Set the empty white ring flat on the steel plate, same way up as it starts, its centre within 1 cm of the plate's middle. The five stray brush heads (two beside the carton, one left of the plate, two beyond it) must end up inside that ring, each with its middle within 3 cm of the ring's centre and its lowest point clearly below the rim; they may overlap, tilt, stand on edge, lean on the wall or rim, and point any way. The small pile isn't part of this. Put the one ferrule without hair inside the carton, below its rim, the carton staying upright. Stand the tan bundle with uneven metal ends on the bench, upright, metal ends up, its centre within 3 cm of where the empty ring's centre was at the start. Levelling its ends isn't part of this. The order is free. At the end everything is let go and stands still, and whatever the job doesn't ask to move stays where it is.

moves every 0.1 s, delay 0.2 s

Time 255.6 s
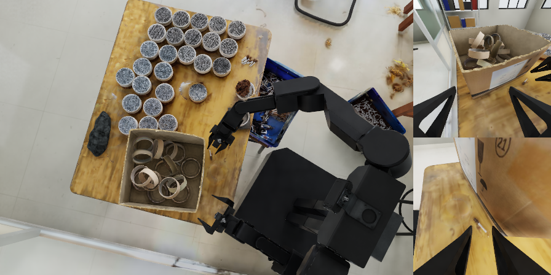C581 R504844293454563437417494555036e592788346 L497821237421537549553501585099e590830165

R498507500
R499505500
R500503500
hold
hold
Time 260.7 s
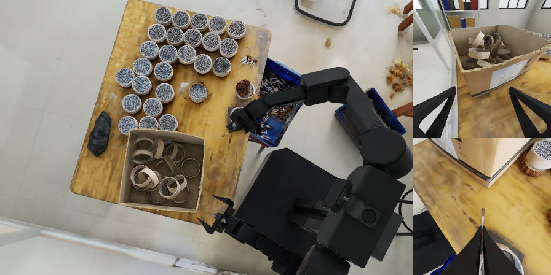C581 R524840316446579469449499586003e623788356 L497821237421537549553501585099e590830165

R521490518500509498498
R519489521501511497498
R520491519501509497498
R515496516500508498498
R510500512500507498498e513503498
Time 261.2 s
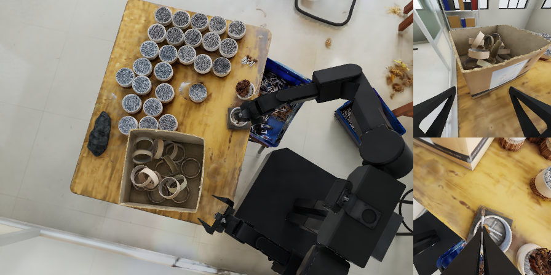C581 R535840328448584483468499595002e633787358 L497821237421537549553501585099e590830165

R509502510500506498498e511504497
R506500509499506500498
R502500507500503500498
R500500506
R499502505501502500498
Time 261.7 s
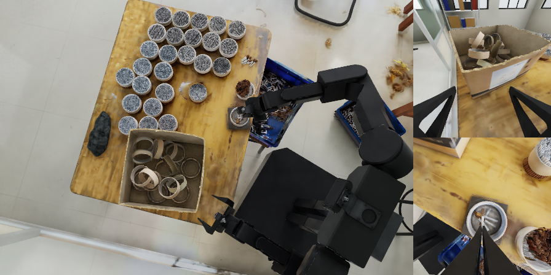C581 R538842330450586486476501597002e636787358 L497821237421537549553501585099e590830165

R500504506
R500505504500502500498
R499505503
R499502502
R499500502
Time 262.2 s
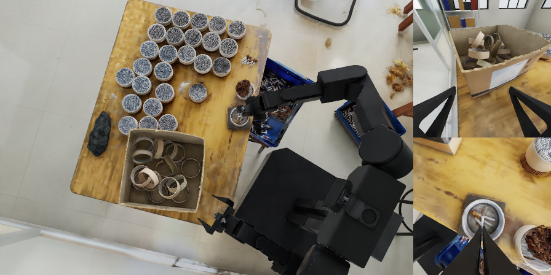C581 R538845332450586488478500598002e636788357 L497821237421537549553501585099e590830165

R499498501
R499498501
R500497502
R500497502
R500497502
R500498502
R500497502
R500498501
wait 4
R500499501500501500518
R500499500500501500518
R500499499500500500514
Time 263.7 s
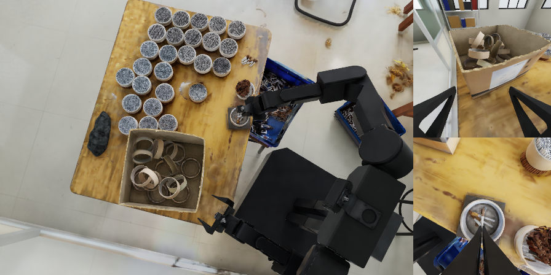C581 R538845333450586489479500598005e636788357 L497821237421537549553501585099e590830165

hold
hold
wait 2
R495488500500504500500
R491477500500508501500
R475471495499507503500
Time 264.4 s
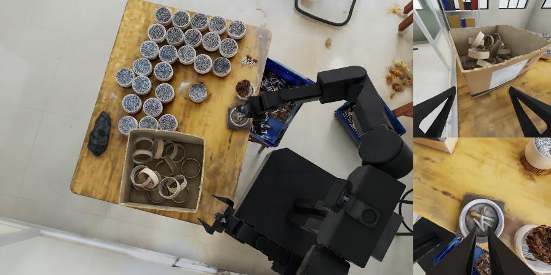C581 R538845334452588493485500599019e634789356 L497821237421537549553501585099e590830165

R463473492499505504500
R460477496500505504500
R460478506501511503540
R462483514501516502540
R464485512501517503540
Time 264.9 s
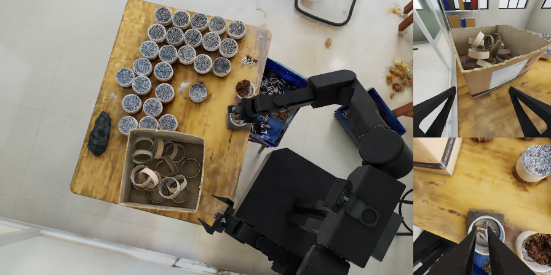C581 R527838331451587497497501600033e625793354 L497821237421537549553501585099e590830165

R468486512501517503540
R475489514500518502535
R477490517501518502519
R478490515501518502505
R479490515501518501500e474505487
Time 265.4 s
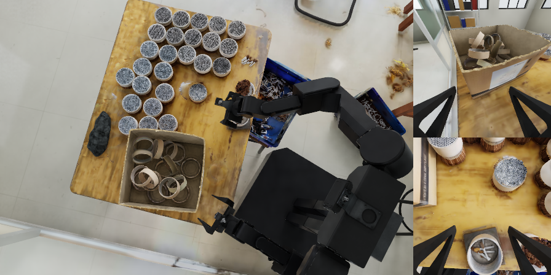C581 R515836335452586514528501596099e612797348 L497821237421537549553501585099e590830165

R479492515500518501500
R479493516500518502500
R479496519501517502500
R480498519501514502500
R484499516501511501500
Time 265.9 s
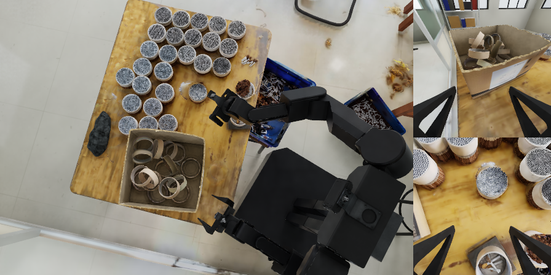C581 R507836341458586528556500583099e601800341 L497821237421537549553501585099e590830165

R488499514501507500500
R488498514501505501500
R489497513501504501500
R490496510500503501500
R491495509501503502500
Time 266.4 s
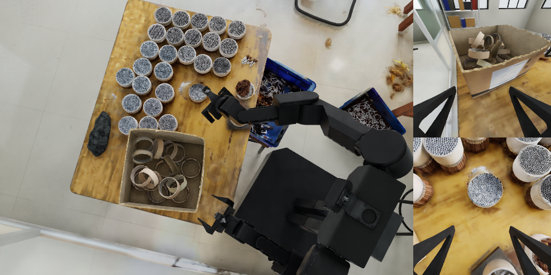C581 R503840345462586534566499576099e595800337 L497821237421537549553501585099e590830165

R491495510501503502500
R490496509
R491494509
R493492507
R494490505
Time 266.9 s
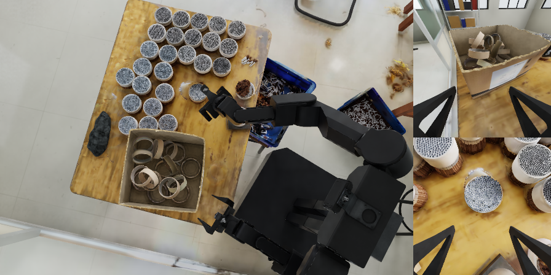C581 R501842347463586535567499574099e593800336 L497821237421537549553501585099e590830165

R494491504
R494490504
R494491504
R494490504
R494491504
R494490504
R494490504
R494491504
R494490504
R494490504
R494490504
R494490504
R494490504
R495492503
R498497501
hold
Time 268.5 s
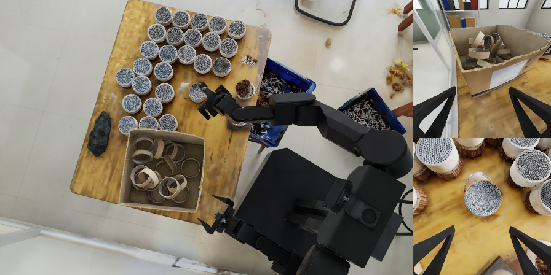C581 R499840348462585536568499574099e592800336 L497821237421537549553501585099e590830165

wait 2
R494508507
R488515514
R484519521
R483518525500503498500
R484513525500503498500
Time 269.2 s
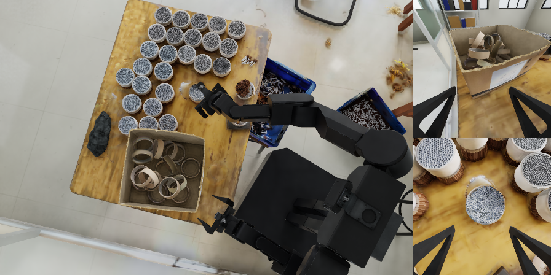C581 R494844351460585535566501575099e588798334 L497821237421537549553501585099e590830165

R486508523
R493505515
R500503508
R502502502500501500467
R501501500500500500467
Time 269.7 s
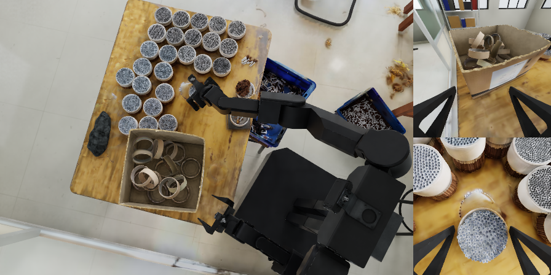C581 R488847360462585536568499573093e580793332 L497821237421537549553501585099e590830165

R501501499500500500480
R501502500500500500486
R501502499500500500486
R501502499500500500486
R501497499
R501493499
R504484495500496500490
R504474490501492501490
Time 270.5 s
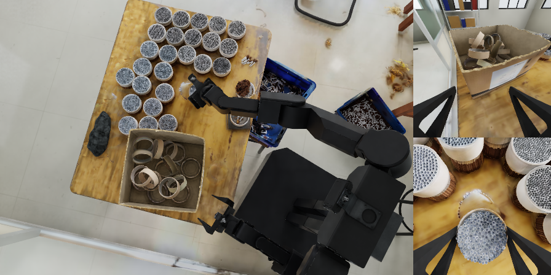C581 R488847359463586536569500572081e581793333 L497821237421537549553501585099e590830165

R510477482502489502490
R516486473503487501490
R519499465502486500490
R520502463501486500490e529521502
R520498465501487501490e528518502
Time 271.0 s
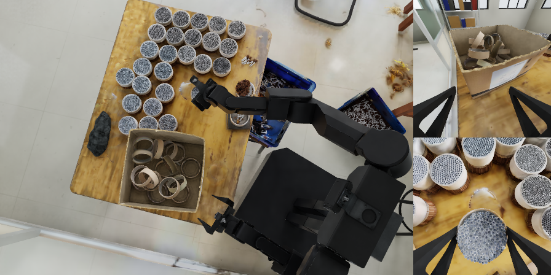C581 R493838351457586529557501582081e589795338 L497821237421537549553501585099e590830165

R520497464500487502490
R520497465501487501490
R521498465501487501490
R520500461501486501490
R521502460501486500490
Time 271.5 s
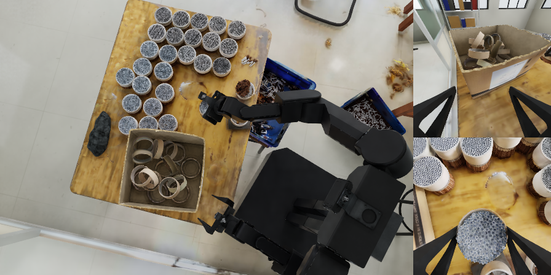C581 R501836336452585520540501592081e599801339 L497821237421537549553501585099e590830165

R520501462501487500490
R519501462501487500490
R518502461501487500490
R519503460500486500490
R519504461500486500490
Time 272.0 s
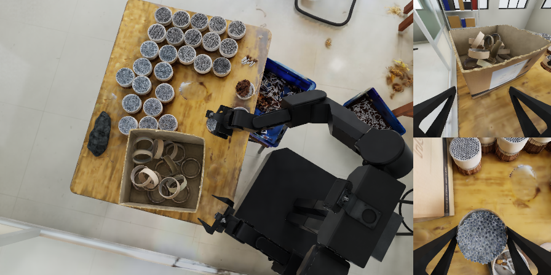C581 R508836318448585510520501598081e604804339 L497821237421537549553501585099e590830165

R518505461500487500490
R517505459500487500490
R516505458500487500490
R516505457500487500490
R516505458500487500490
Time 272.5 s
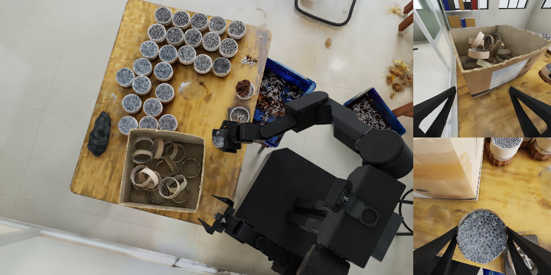C581 R514837302447585499500501600081e606806338 L497821237421537549553501585099e590830165

R515504455499486500490
R513506457499487500490
R511508463499488500490
R511509469500490499490
R509506479500494499490
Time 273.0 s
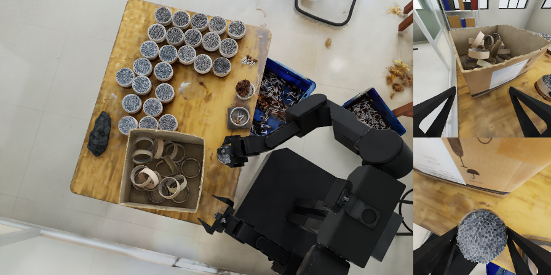C581 R518839285449585489479500598081e606808336 L497821237421537549553501585099e590830165

R506509486499495500490
R504513491499496500490
R505517494500497499490
R506519495500498498490
R507514495
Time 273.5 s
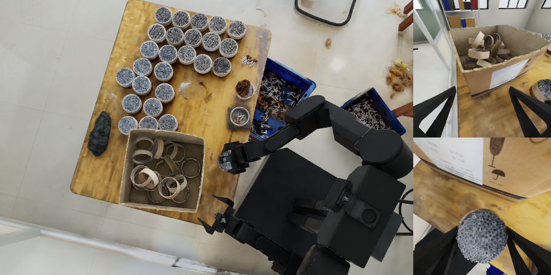C581 R518841282447584486473499596081e605808335 L497821237421537549553501585099e590830165

R507513495
R507513495
R508513494
R508513494
R507513495
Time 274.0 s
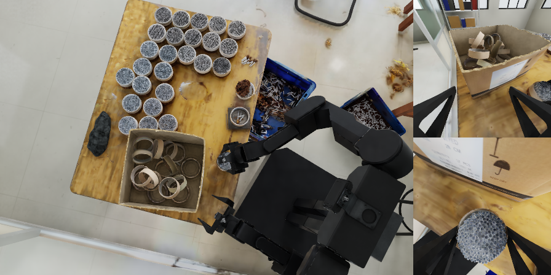C581 R518844282448584486473499596081e605809335 L497821237421537549553501585099e590830165

R507512495
R507510495
R507507494
R506506494
R506506494
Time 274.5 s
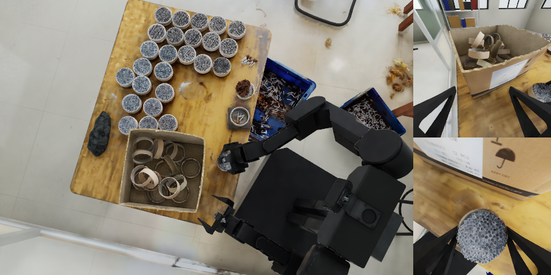C581 R518846282448584486473499596081e606809334 L497821237421537549553501585099e590830165

R506506494
R506506494
R506506494
R505505495
R503502497
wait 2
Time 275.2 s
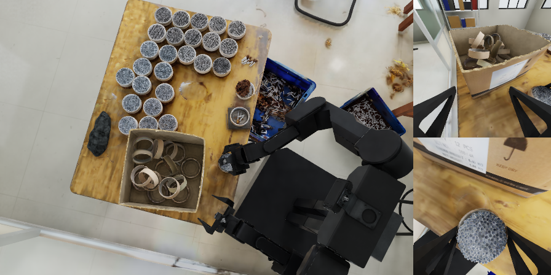C581 R519847281449585485472500596081e606810334 L497821237421537549553501585099e590830165

hold
R501503499
R501506499
R502506499
R502506500
R502506500
R502506500
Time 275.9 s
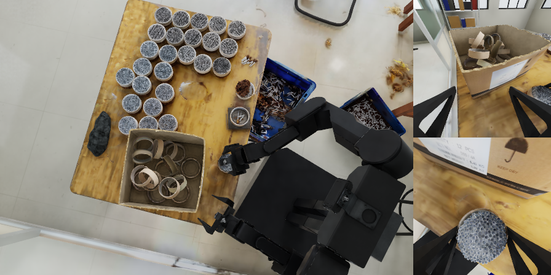C581 R519847280448584485472500596081e607810334 L497821237421537549553501585099e590830165

R502506500
R502506500
R503506500
R502506500
R502505500500500499520
R503505500500500499520
R503504500500500499516
hold
R499499502
R499499502
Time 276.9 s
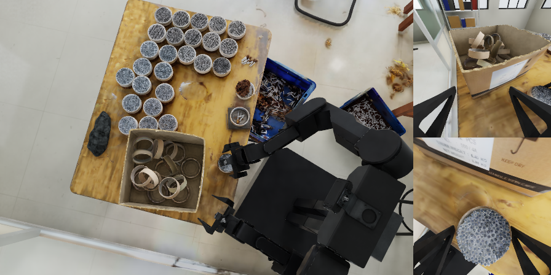C581 R520849280449585484471501596099e607810334 L497821237421537549553501585099e590830165

R499499502
R506490504
R513481506
R522466507
R529458510
R530455510
R528454509500499503500
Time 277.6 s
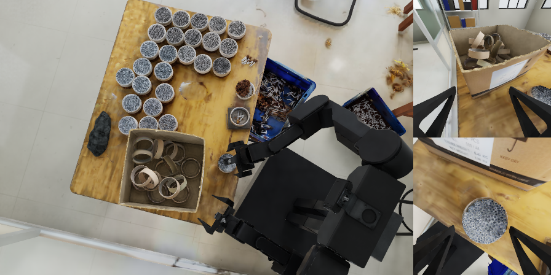C581 R528842282452586485471500596099e611809337 L497821237421537549553501585099e590830165

R523463506
R516469504499500503500
R508480504
R502487503e501491508
R500493504e500492507
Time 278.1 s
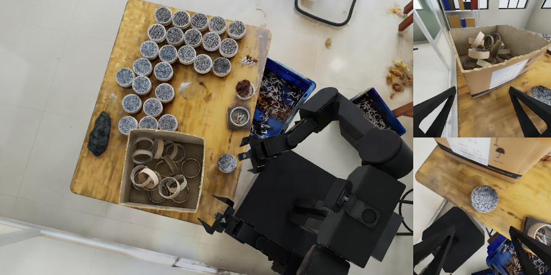C581 R538829284451586485471500596099e617805342 L497821237421537549553501585099e590830165

R500494505
R498491504
R498491504
R498491504
R498491504
R498491504
R498493503
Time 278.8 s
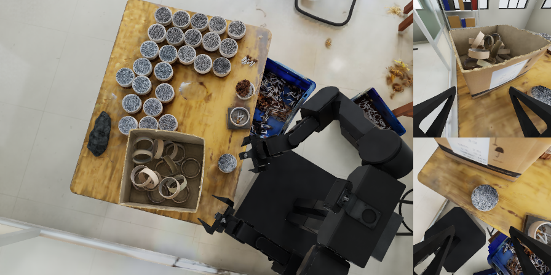C581 R538829284451586484472502596099e617805343 L497821237421537549553501585099e590830165

R499496502
R500498501
hold
hold
hold
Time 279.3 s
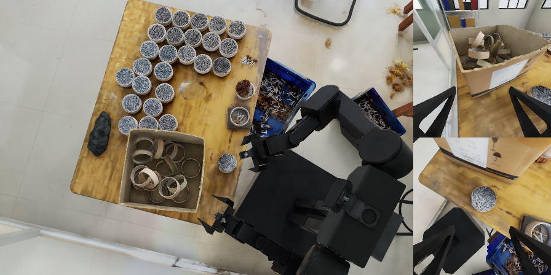C581 R538828285450585485472501596099e617804344 L497821237421537549553501585099e590830165

hold
hold
hold
hold
hold
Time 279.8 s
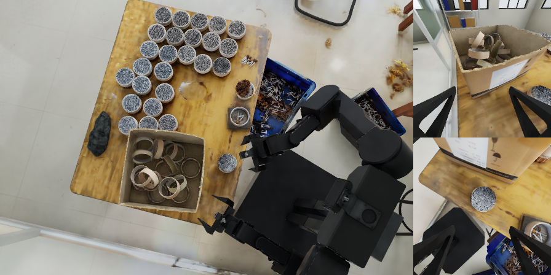C581 R538827285450585485472501596099e617804344 L497821237421537549553501585099e590830165

hold
hold
hold
hold
hold
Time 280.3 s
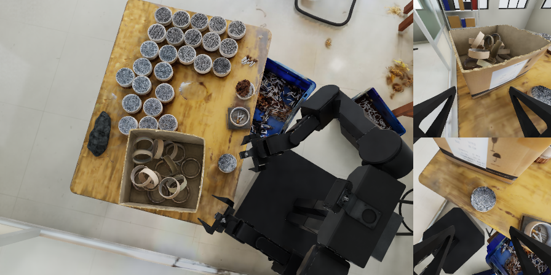C581 R538827285450585485472501596099e617804344 L497821237421537549553501585099e590830165

done
